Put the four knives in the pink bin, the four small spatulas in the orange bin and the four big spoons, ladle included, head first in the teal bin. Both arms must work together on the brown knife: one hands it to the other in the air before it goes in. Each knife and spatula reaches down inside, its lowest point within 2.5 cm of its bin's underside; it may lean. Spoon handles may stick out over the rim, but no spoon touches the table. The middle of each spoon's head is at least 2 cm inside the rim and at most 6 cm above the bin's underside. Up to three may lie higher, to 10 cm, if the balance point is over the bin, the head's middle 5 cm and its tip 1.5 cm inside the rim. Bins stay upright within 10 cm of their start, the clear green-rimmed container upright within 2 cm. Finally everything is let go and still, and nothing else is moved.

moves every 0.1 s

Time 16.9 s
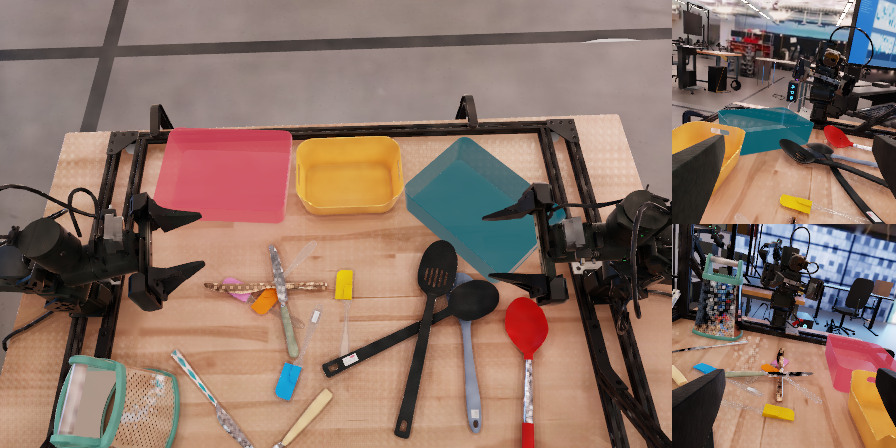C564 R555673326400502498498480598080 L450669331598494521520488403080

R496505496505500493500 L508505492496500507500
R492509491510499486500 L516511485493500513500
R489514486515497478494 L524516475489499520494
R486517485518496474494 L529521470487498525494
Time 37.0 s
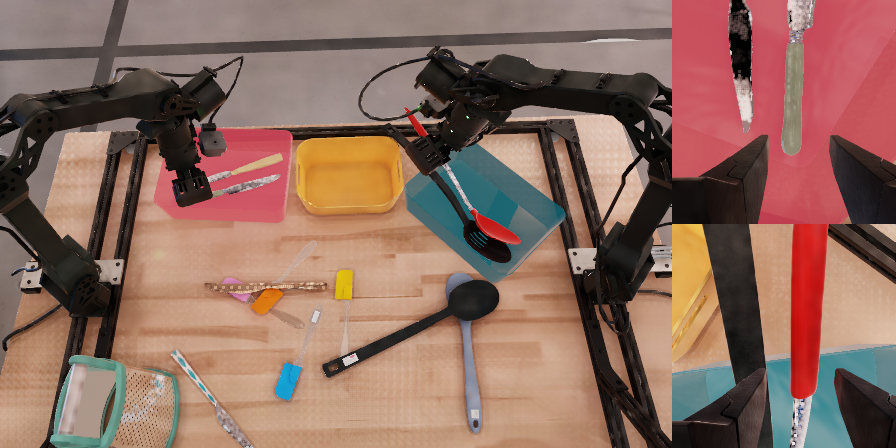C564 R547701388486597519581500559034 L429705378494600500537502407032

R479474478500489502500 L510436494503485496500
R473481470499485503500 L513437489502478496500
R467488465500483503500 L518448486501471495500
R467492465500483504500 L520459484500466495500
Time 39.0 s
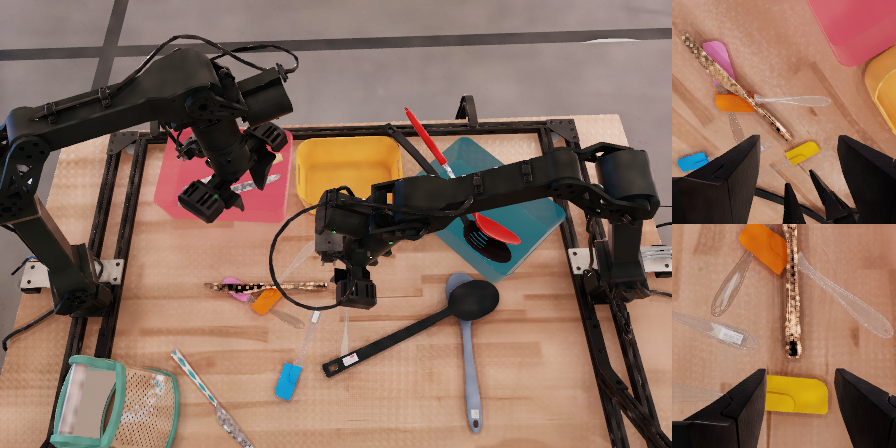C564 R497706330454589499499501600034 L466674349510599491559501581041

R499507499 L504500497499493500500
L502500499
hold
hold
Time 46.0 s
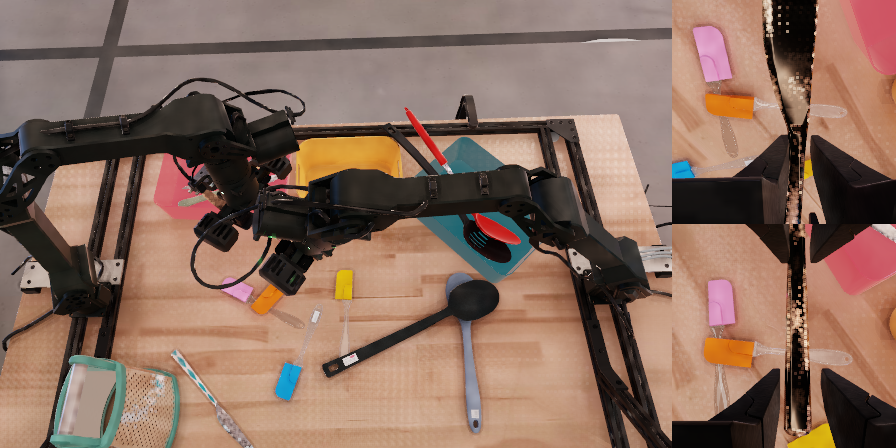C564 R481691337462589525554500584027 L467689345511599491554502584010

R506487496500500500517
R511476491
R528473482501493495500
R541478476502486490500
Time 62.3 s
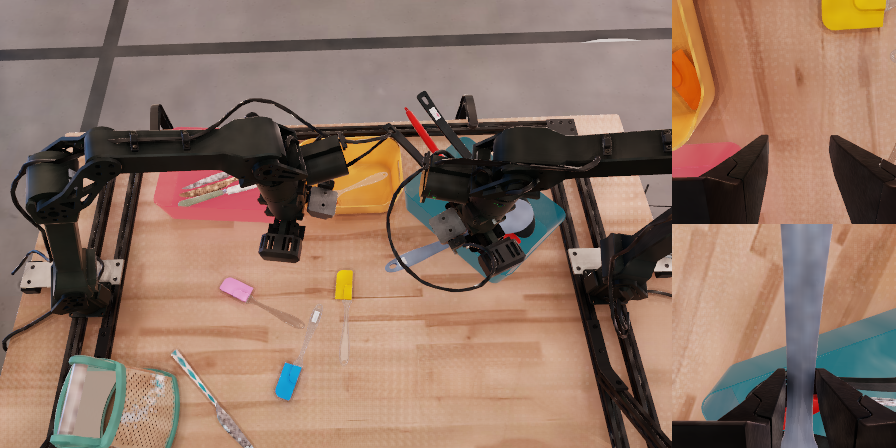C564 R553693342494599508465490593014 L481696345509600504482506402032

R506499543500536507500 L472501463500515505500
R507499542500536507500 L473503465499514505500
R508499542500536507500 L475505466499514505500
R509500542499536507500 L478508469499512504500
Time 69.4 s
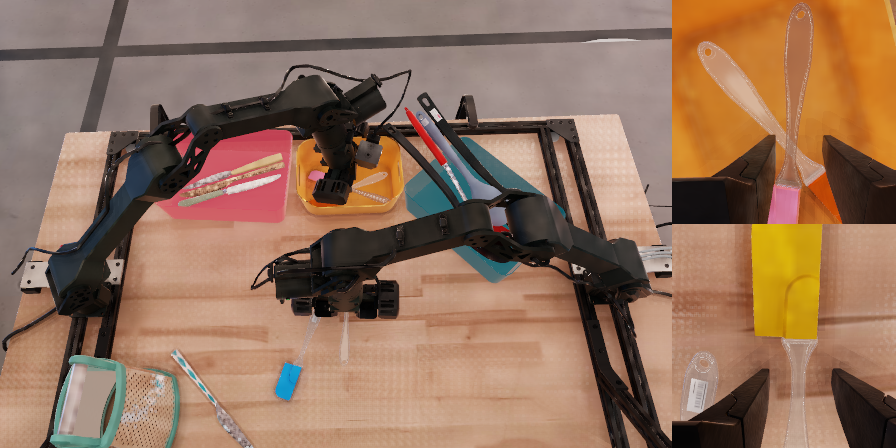C564 R502725318503600499600497494030 L506716381523597495472502404024

R500504500501500500494
R500502500500500500488
R501501501500501499488
R501501500500501499488
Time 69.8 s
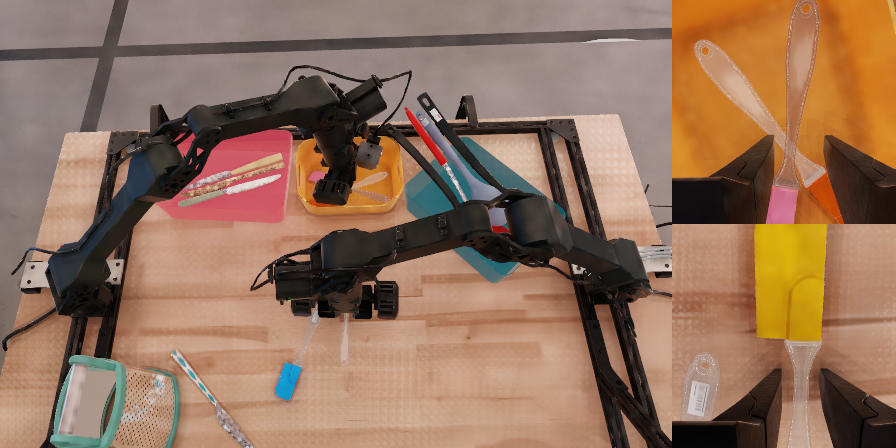C564 R502725318502600500600498494016 L506716381523597495472501404025

R500500500500500500490
R500500500500500500492
hold
hold
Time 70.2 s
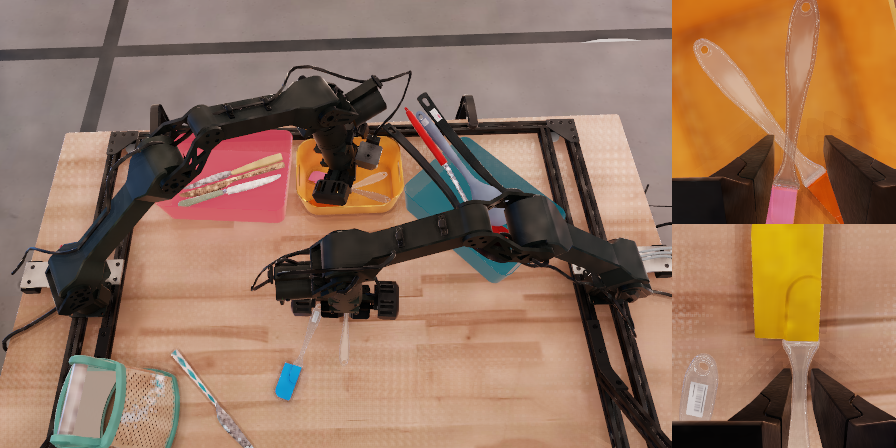C564 R502725318503600500600497494008 L506716381523597495472501404025

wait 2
R500489500500500500495 L498484500501500498500
R500477500500500501495 L497469499502500497500
R506463503500498502495 L476464490503501498500
R510455506500496503504 L456467481504503499500
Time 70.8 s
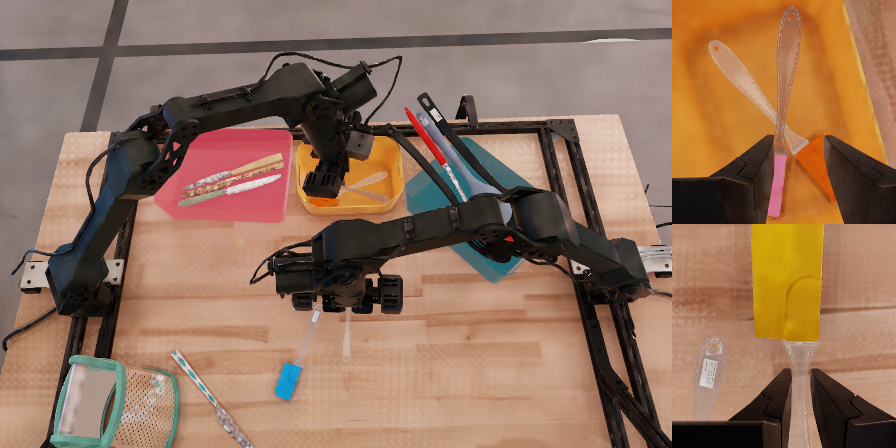C564 R503715319501600500600499495008 L500705378526597497472504404025

R522457514500492503500 L443477473504504501500
R531461520501489503500 L440484470505504502500
R538470526502486503500 L440491466505504504500
R539475530502484504500 L442493463505505504500
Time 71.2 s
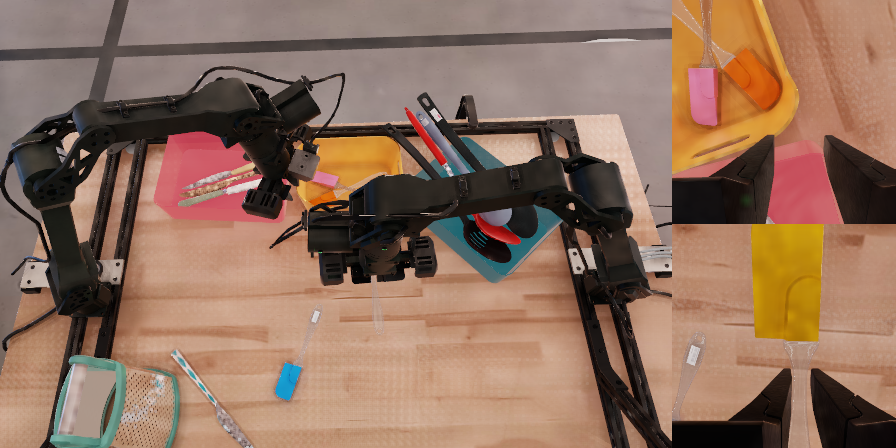C564 R515700327497600500599503511008 L476699366522597502466510407025

R539482534503480504500 L446496457505506505500
R538486538503479504500 L450498453505507506500
R533491543504476504500 L458500446505508507500
R528494548505474504500 L464501442505507508500
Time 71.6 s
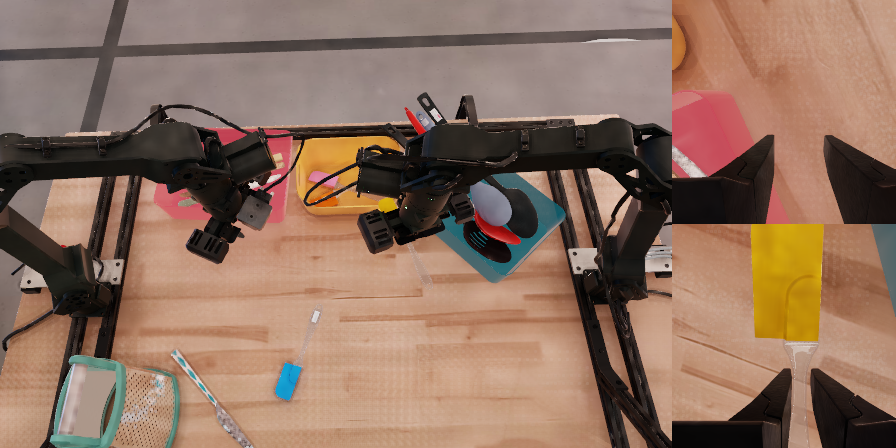C564 R529695344490600502591508541008 L458697346515599507455513412025

R515497551506472504500 L477500437506508509506
R505498552506471503500 L486500434506509510506
R490498551506472503500 L496500432506509510505
R479498550507473504500 L502499431505509510500
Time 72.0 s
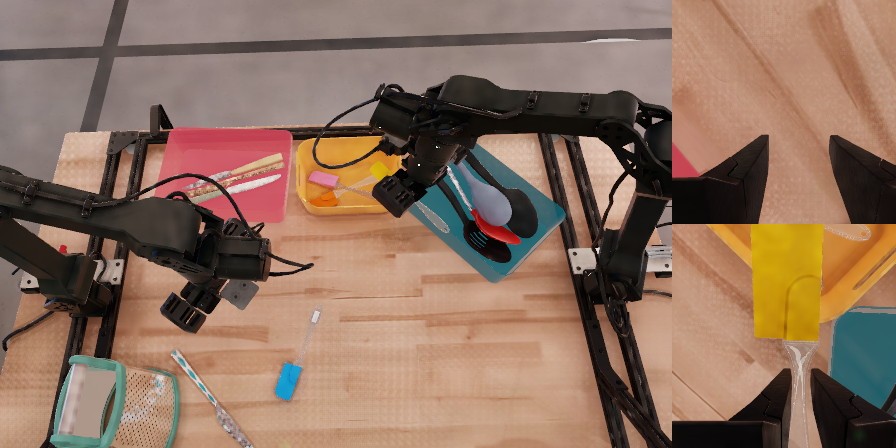C564 R529694364484599504568508573008 L453697319502599514442512419032

R469498546507475503500 L506499431505509510500
R464498542506477503500 L506499432505509510500
R462497535505481502500 L502502433505509511500
R463498530505484501500 L497505435505509512500
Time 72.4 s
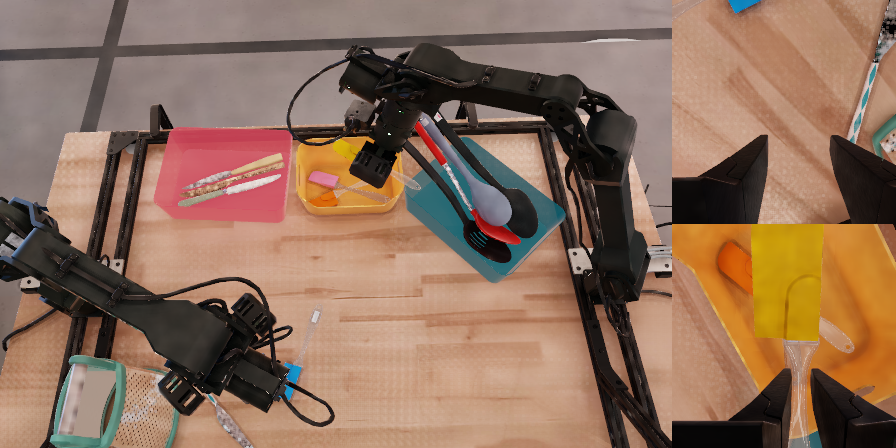C564 R514695379478597506543504590008 L455698291490597521431509428032

R468498524504487501500 L492510446505507512500
R472499519504489501500 L488514456505505511500
R478498514503492501500 L491518473505503509500
R483499511502494501500 L494519485505502507500
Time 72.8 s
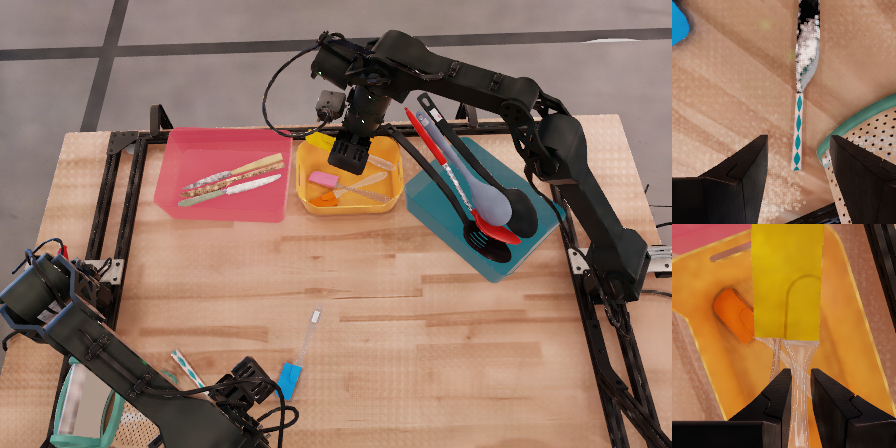C564 R504695386476597507530501595008 L451704276478593529426503433032

R491498505501497501500 L498512495503501504500
R497500501 L499504498
R500499501 L500499500
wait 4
R500514498500500499500 L496512504501499502500
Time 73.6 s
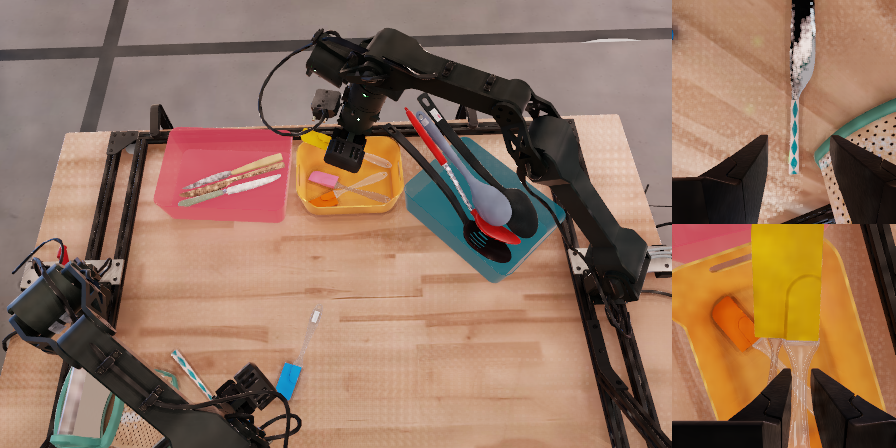C564 R503695387476597507528500596008 L450707276476592531425502434032

R502529498499499498500 L491525508503498504500
R502538498 L488532510504498505500
R501537499 L489532510503498504500
R500531500500499499500 L491527509
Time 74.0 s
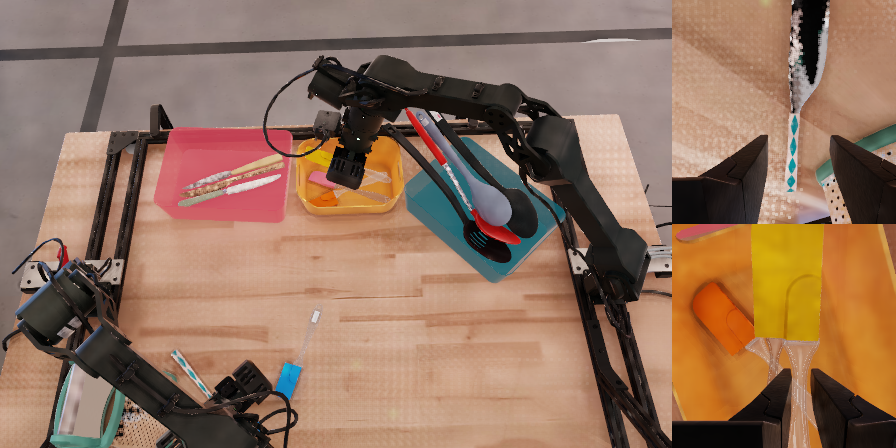C564 R503709386478597506528501596008 L446718279470589534427501432032

R500526500 L493522507
R500518500500499499518 L495515505
R501514500500500499518 L496510504
R500507500500500499513 L498505502500500500494
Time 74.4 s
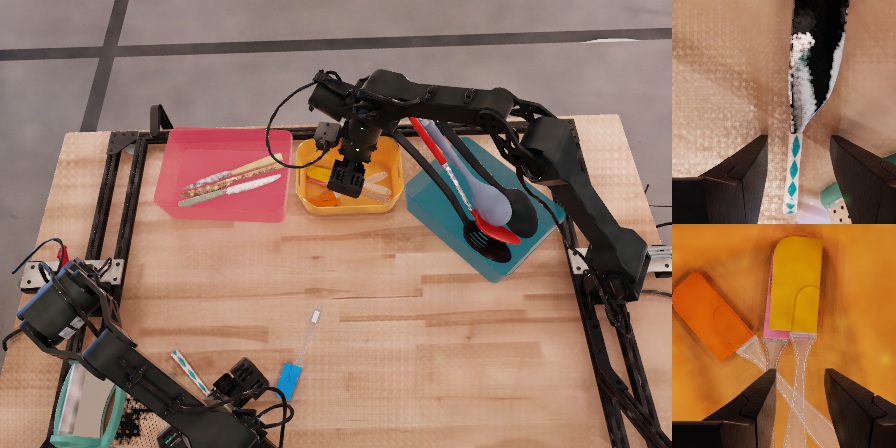C564 R503716386479598505527501596024 L444724281470589534427501432031

R501503500 L500503501500500500494
L500502501500500500488
L500501500500500500488
L499501501500500500488
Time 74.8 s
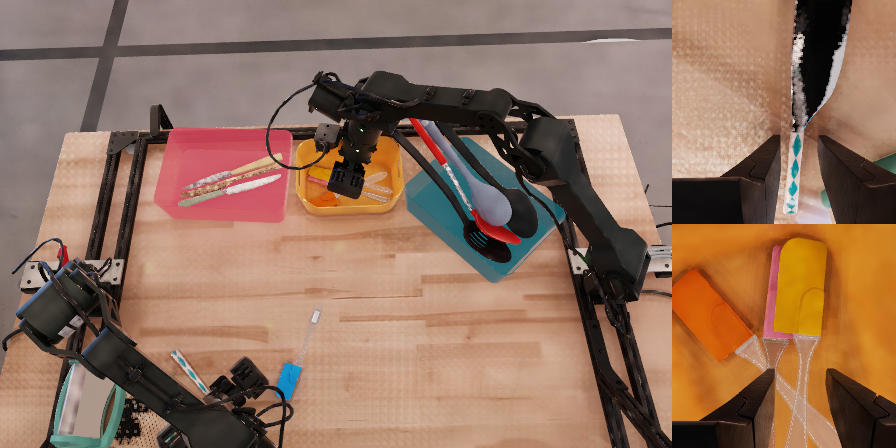C564 R503716386479598505527501596025 L444724282470589534427501432017

L499501500500500500490
L500500500500500500492
L500501500500500500495
hold
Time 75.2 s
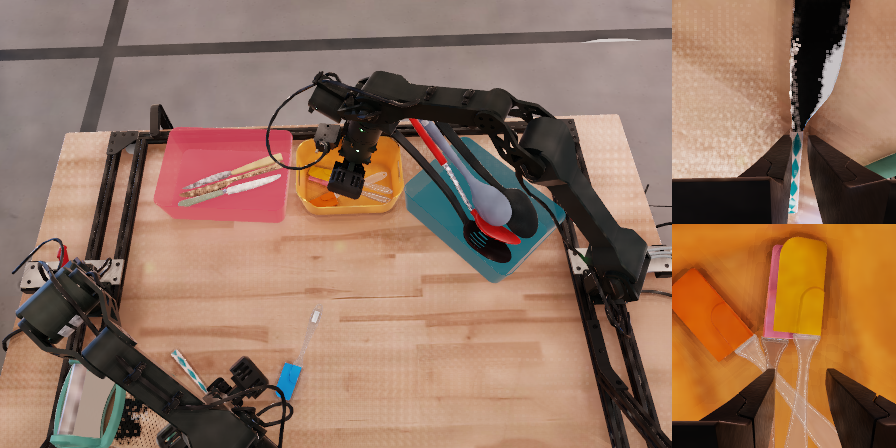C564 R503716386479598505527501596025 L444724282470589534427501432007

hold
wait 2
L504485502499500499495
L509470502498500497495
R500489500 L517453509496498494495
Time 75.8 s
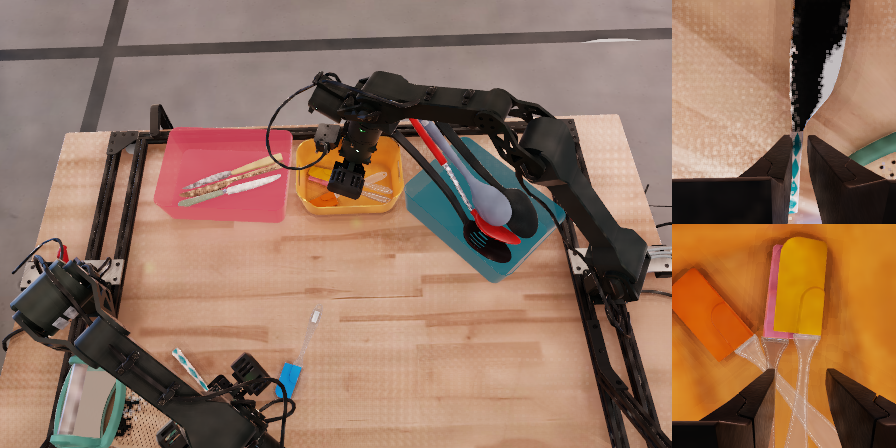C564 R503716386479598505527501596025 L447717282472591531428501431007

R500477500 L520443517496496494504
R497467490500495500500 L520453536497490493500
R495463481500490500500 L517466551497484494500
R490468466501482500500 L505484563499480496500
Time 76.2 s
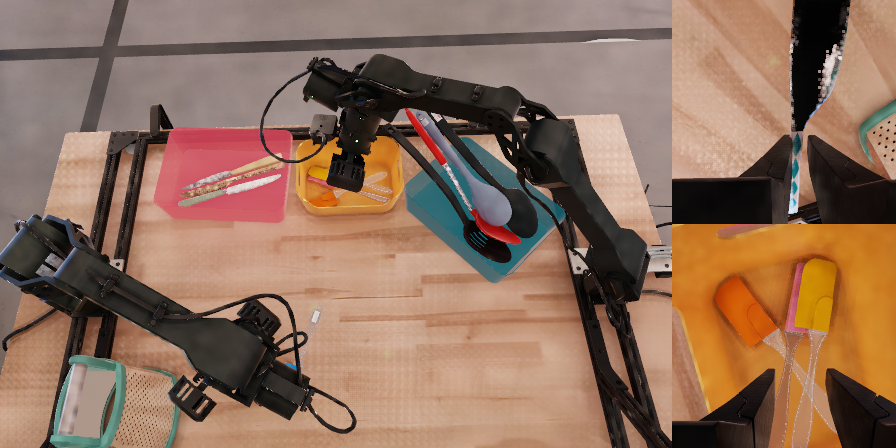C564 R502703381479598503518500598025 L454700298475594523441504420007

R489476456501477500500 L495494566499479496500
R487486449502474500500 L478500565500479498500
R488492448502473500500 L470500562500480498500
R488496447502473500505 L463500557500482498500
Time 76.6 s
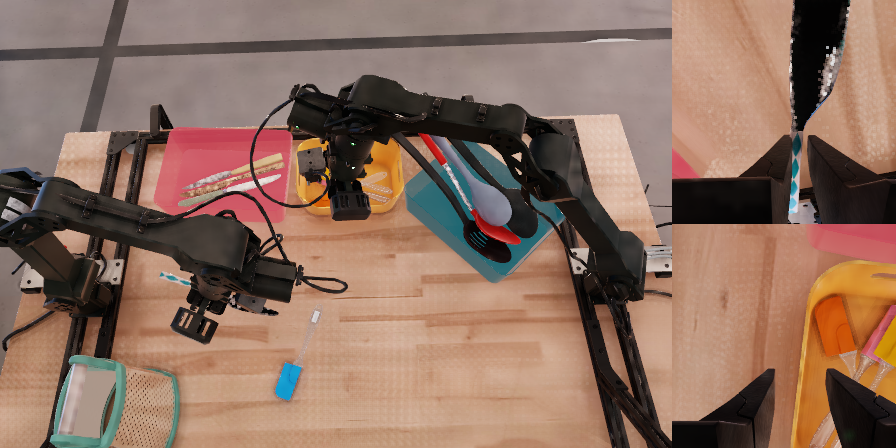C564 R498698361479598498482498598026 L445699323473595514466505406007

R487498447502473501505 L458500554500483499500
R488499447502473502500 L455500554501483500500
R488500447502473502500 L454500554501484500500
R488501447501473502500 L458500556501483500500
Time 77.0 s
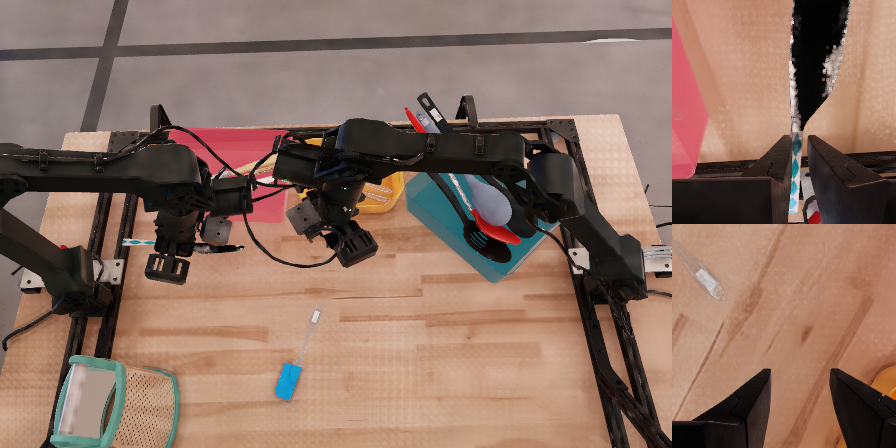C564 R494697340478597492447495585029 L427699345470595508490505401007

R487499448502473503500 L462499558501482500500
R487501448502473503500 L481499561501481500500
R487503448502473503500 L499498564501480501500
R489505452502475503505 L526498556501483501500
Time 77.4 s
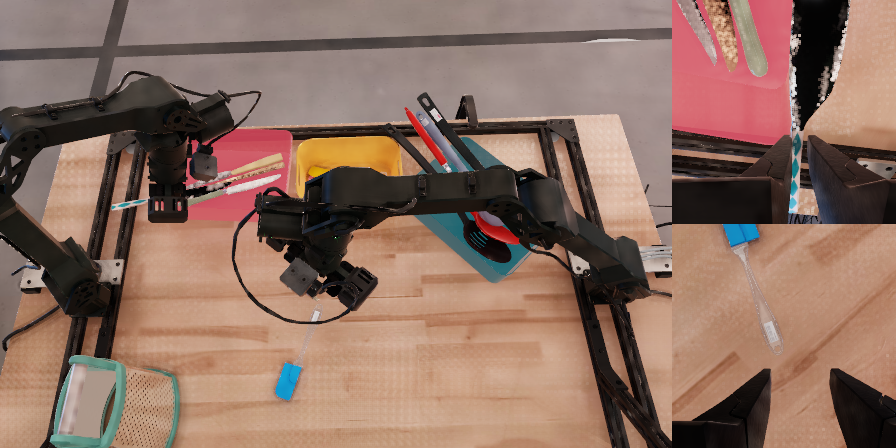C564 R490698319478597486420491559030 L422699369468595500516506401007

R490507457502478503505 L542498547501485501500
R492510466501482502500 L546498532501489501500
R494512471501485501500 L542498525501491501500
R496513483501491500500 L532499517500494501500
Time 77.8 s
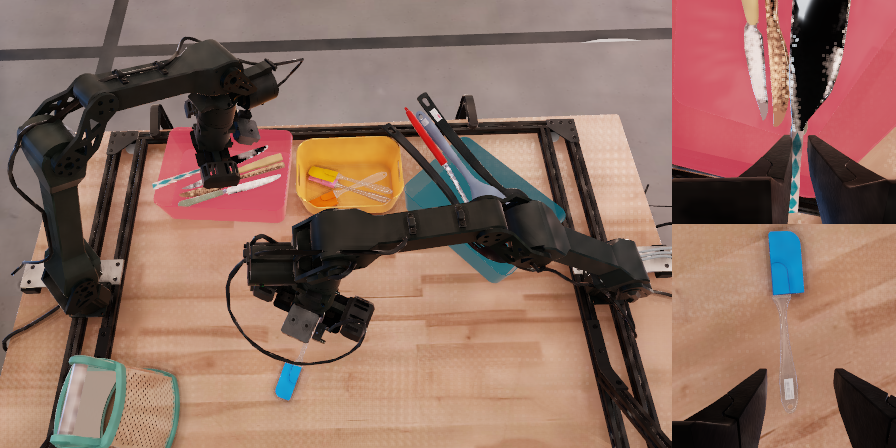C564 R487703306480596482408488538034 L439700382467594496530507405007

R498514491500495499500 L523499513500496501500
R499509497 L511499507
R499503499 L503498503
hold
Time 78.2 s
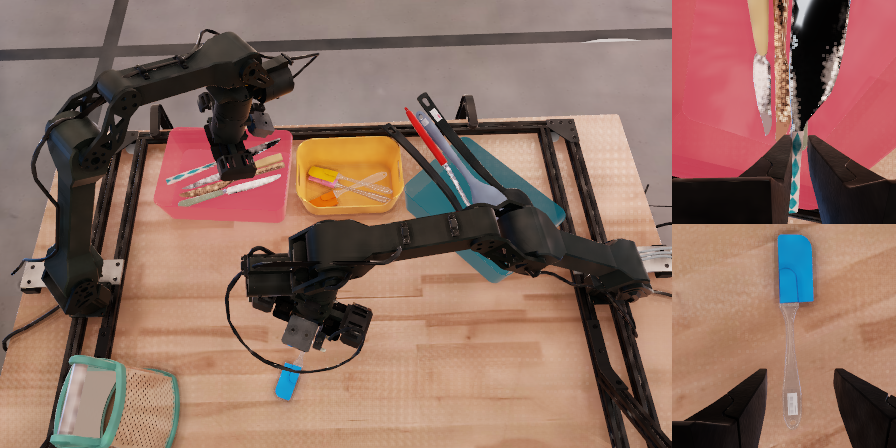C564 R487706304482596481407489536034 L444700385466594495532507406007

hold
hold
hold
R497513496500499500500 L498513500499499501500
R495526492501498500500 L495526500498499502500
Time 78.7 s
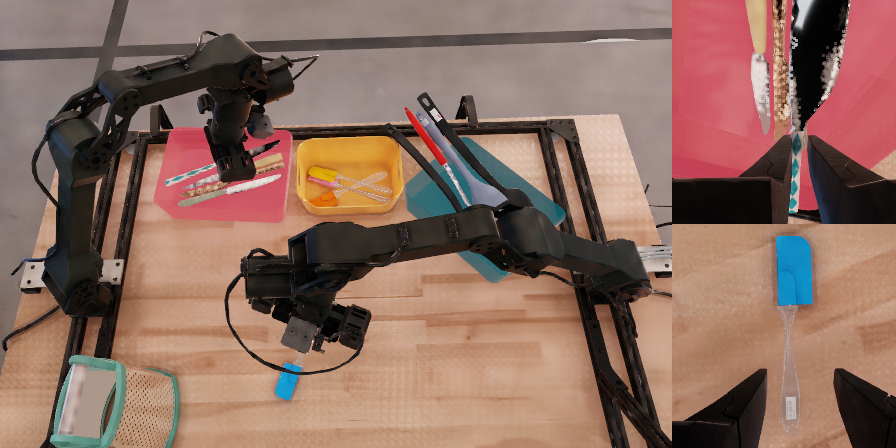C564 R486708303481596481407489535034 L443702385465593494533506406007

R494535491 L495533500497499504500
R494534492500498500500 L497532500497499504500
R495528494 L499527499497499503500
R495523496 L500523500497499502500
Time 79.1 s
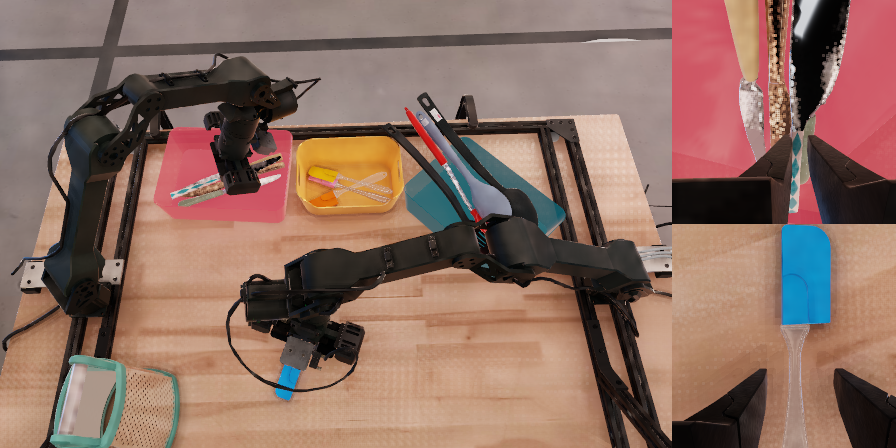C564 R484721300482596481406489533034 L442714385461592490534504406007

R496515497 L500516500498499502518
R497510498 L500512500499500501518
R499505500500500500494 L500506501500500500513
R499502500500501500494 L500502500
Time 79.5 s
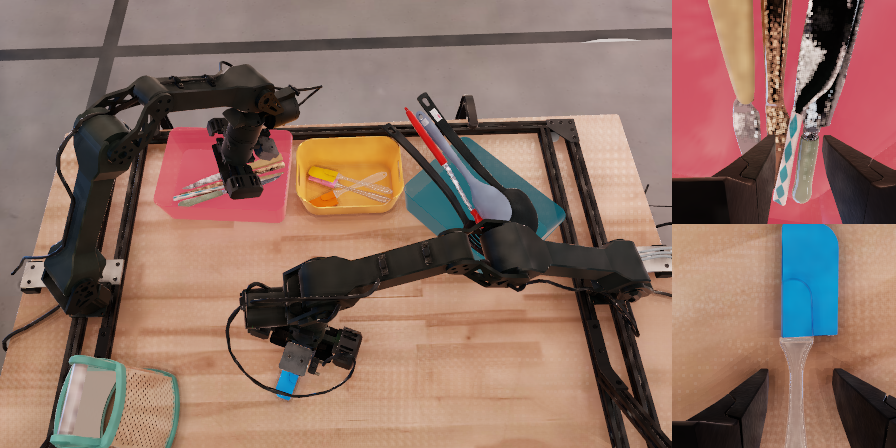C564 R484725299482596481406489533031 L442719385460591489534503406024

R501502500500501500488
R500501501500500500488
R501502500500500499488
R500501500500500500489
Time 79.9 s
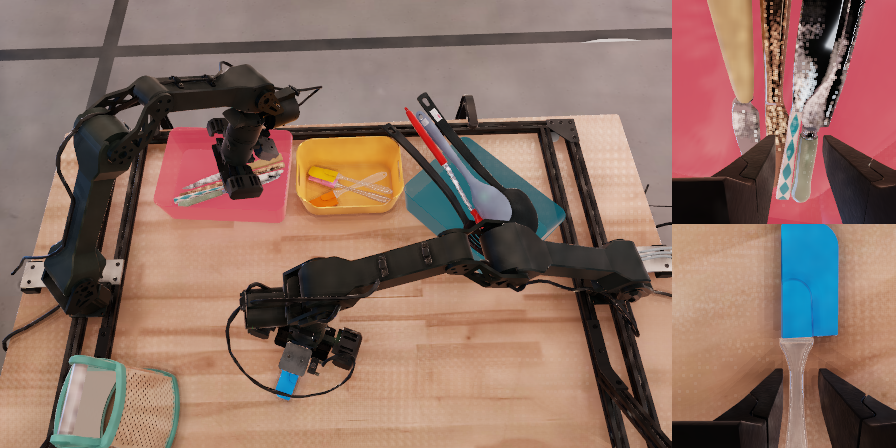C564 R484725299482596481406489533014 L442719385460591488534503406024

R501501500500500500491
R500500501500500500493
hold
hold
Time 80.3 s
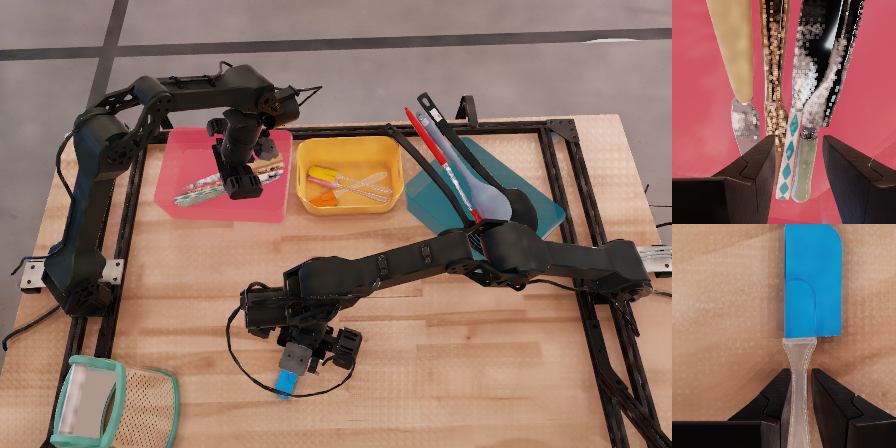C564 R484725299482596481406489533009 L442719385460591488534503406024

hold
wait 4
R500486500500500502495 L500492500501500499500
R500471499500500504504 L500483501503500497500
R501454507499503506500 L501473500505501495500
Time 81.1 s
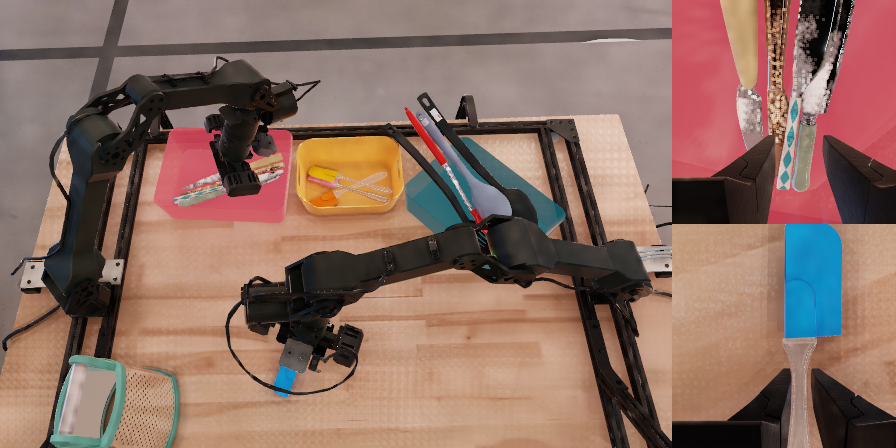C564 R484718300478596481407486534009 L442714385462592491535505406024

R502445513498505507500 L501469499506501495500
R506449529498509507500 L499462498507501494500
R510456542498513506500 L499459496507501492500
R514472553497517503500 L498458492507501490505
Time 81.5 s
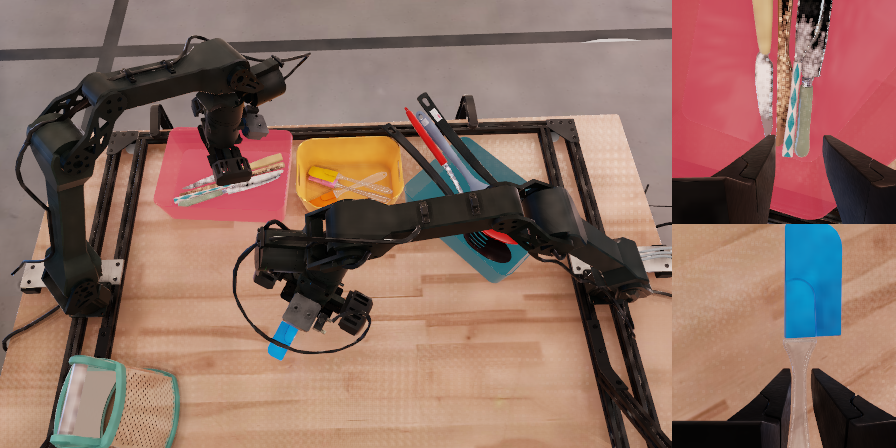C564 R486699312468593482414479547009 L442699384472596500534510407025

R515481560496519502500 L498460487506501490505
R517491562496519501500 L496468479503501489510
R517497563497519501500 L494476472501500489508
R516500563497519501500 L494489469499500490511
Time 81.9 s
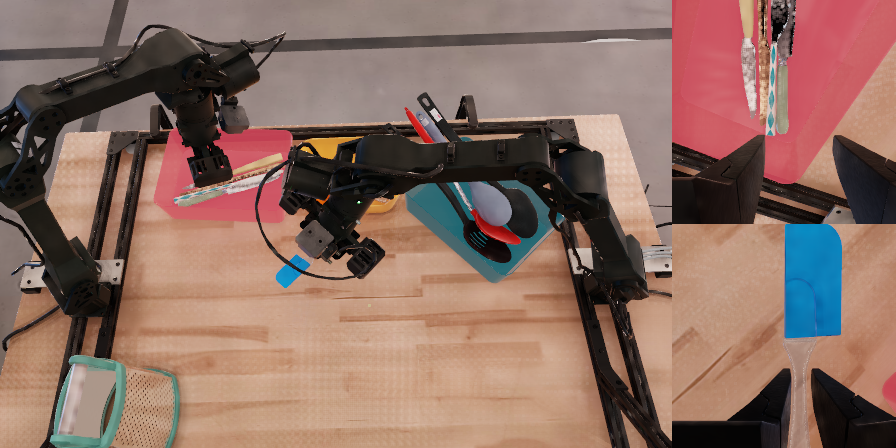C564 R492695337462592487430481569009 L440687375486599504535509407037

R516499563496518502500 L494497471498500492507
R517499562495518502500 L495501475497500493509
R518499562495519502500 L496500478497500494506
R517498560496518502500 L497500482498500495506
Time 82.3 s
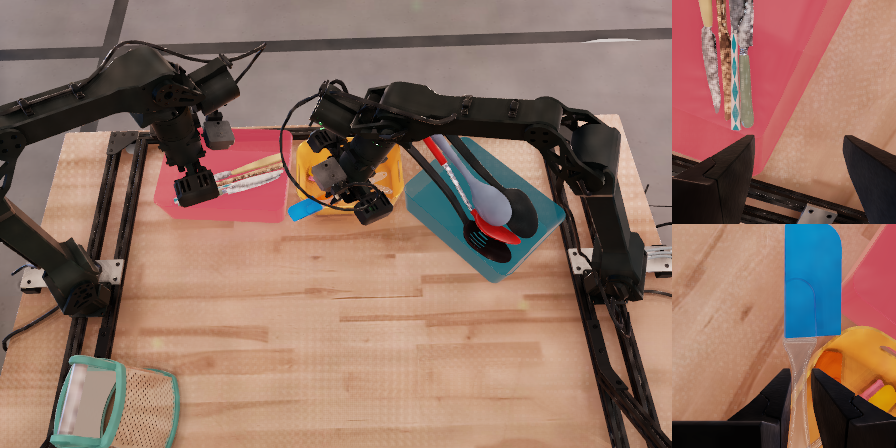C564 R498695363458590492451484586009 L438686365495600501535502406047

R516498558496517502500 L497501486499500496500
R513498549496515502500 L498500493
R511500542496513502500 L499500498
R508500532497509502500
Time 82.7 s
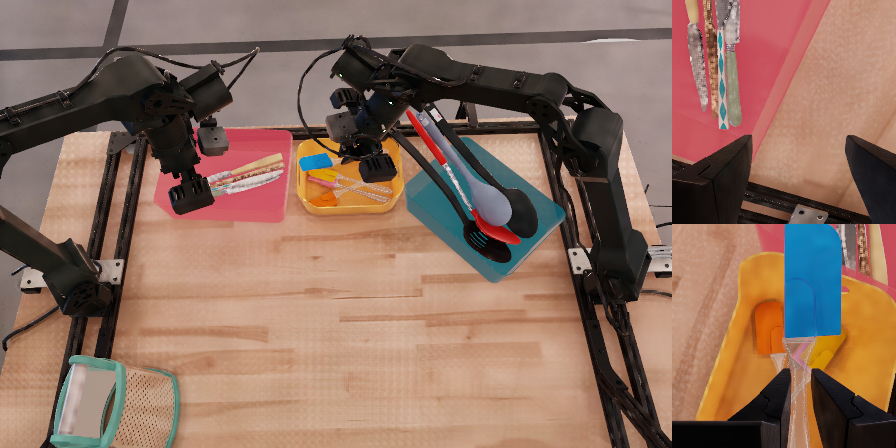C564 R502695382454589497470488594009 L437686363498600500536501407049

R506499523498507502500
R502499512499503501500
R500499504
hold
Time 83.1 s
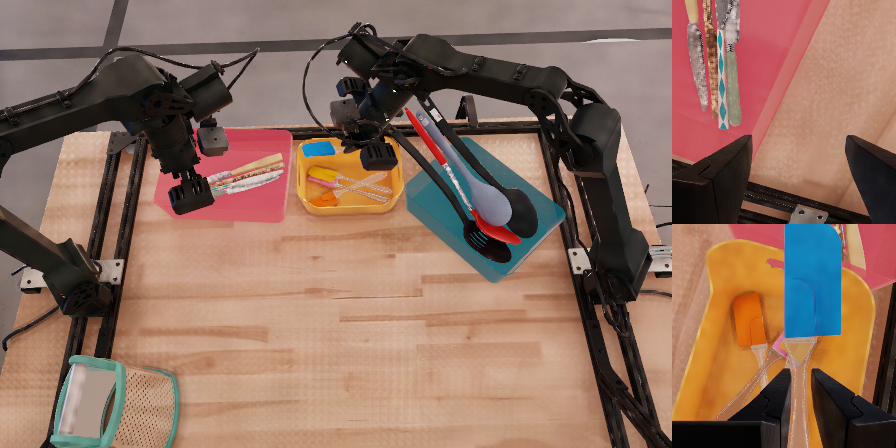C564 R503695386453588497474489596009 L437686363498600500536501407049

hold
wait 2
R500513495
R499527491
R499535492
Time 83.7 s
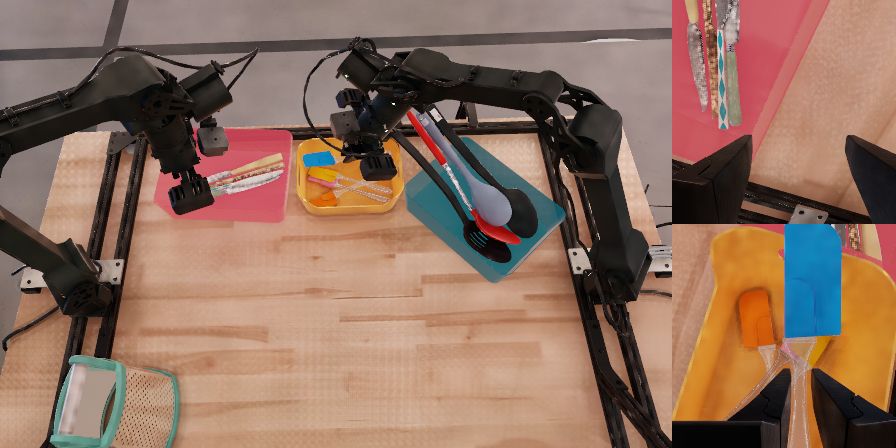C564 R503702384453588497473489596009 L437686363498600500536501407049

R500534497
R500530499
R500526499
R500517501500500500518
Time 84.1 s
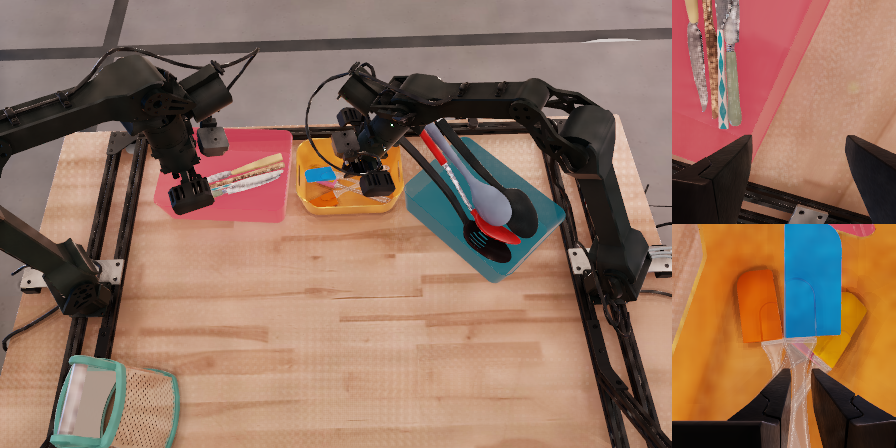C564 R503713383453588497473489596011 L437686363498600500536501407049

R500512500501500500518
R500506500500500500513
R501503500
hold
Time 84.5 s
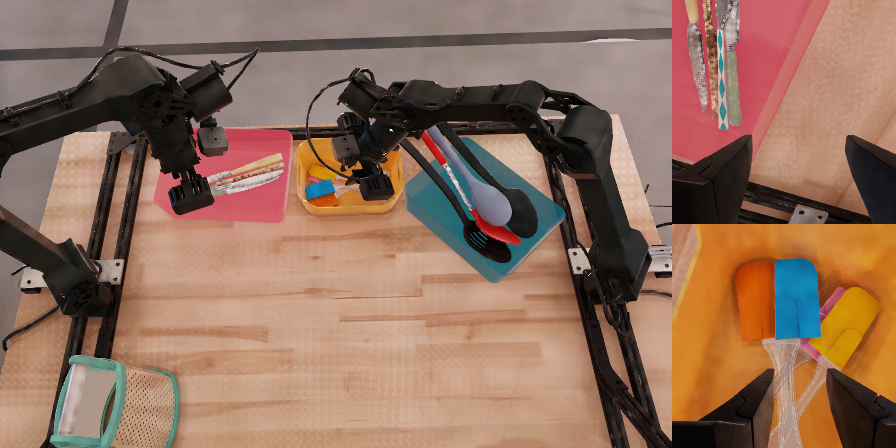C564 R503715383453588497473489596025 L437686363498600500536501407049

hold
hold
R500484500
R501468500
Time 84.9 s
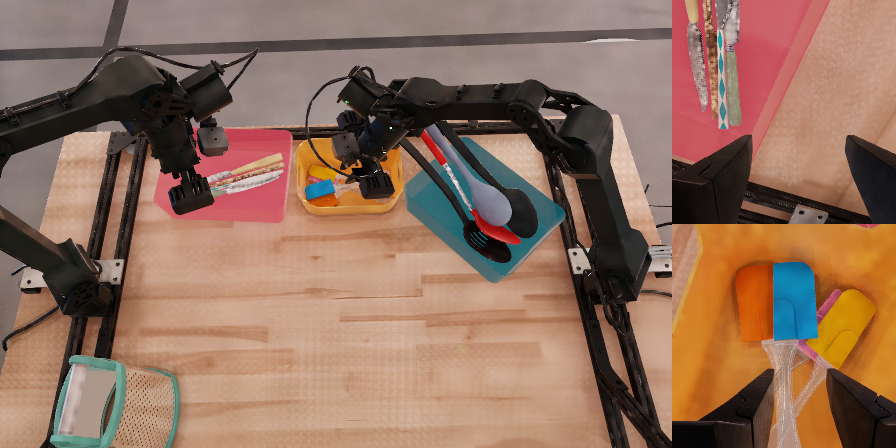C564 R503712383453588497473489596025 L437686363498600500536501407049

R510450496501500498500
R520443492500500495500
R538451485500500490508
R552463481500500486507
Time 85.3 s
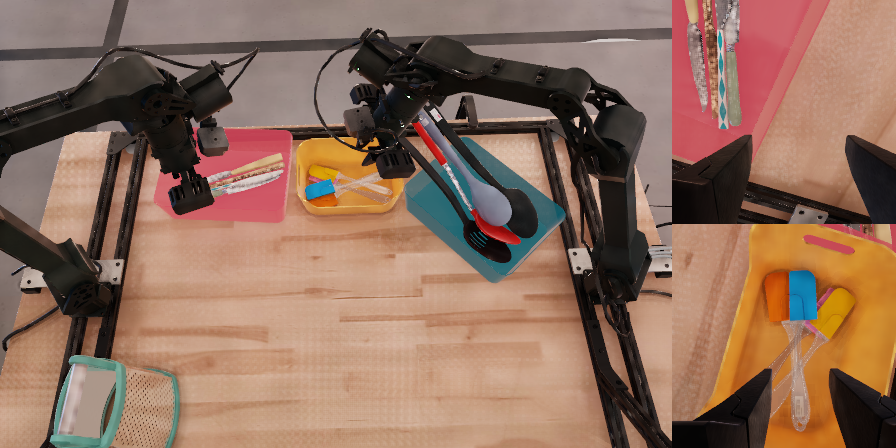C564 R514691379462592497472492596030 L437686363498600500536501407049

R561481476500500484510
R565492475500500483507
R565500475500500483510
R564502476500500484506
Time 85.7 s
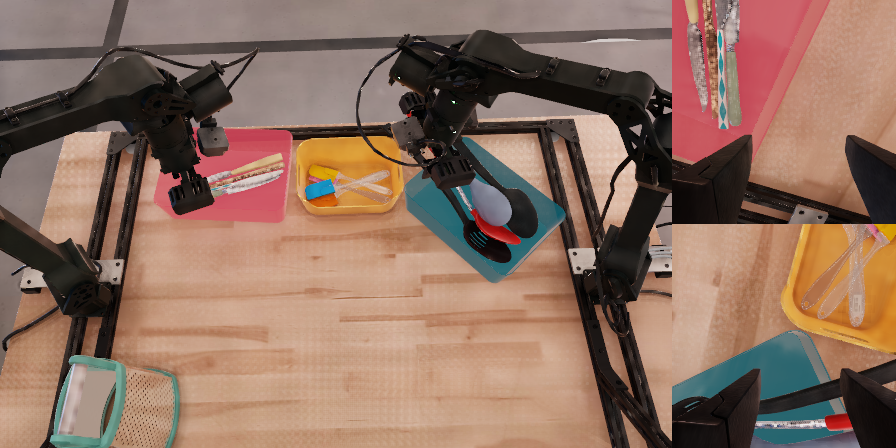C564 R539687370484599498471497596042 L437686363498600500536501407049

R556501478500500486507
R548501481500500488505
R535500486500500491505
R527500490501500493500
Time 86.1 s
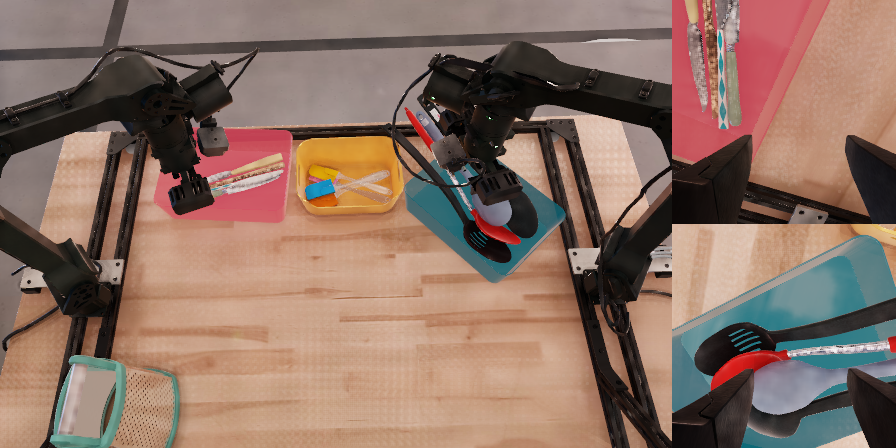C564 R557687363498600498471502596049 L437686363498600500536501407049

R514500495501499496500
R505500499
hold
hold
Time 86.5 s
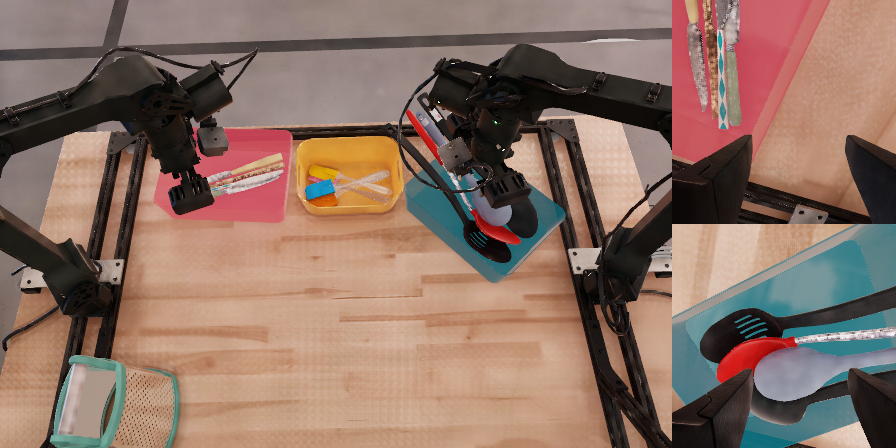C564 R559687363501600499470501595049 L437686363498600500536501407049

hold
hold
hold
hold
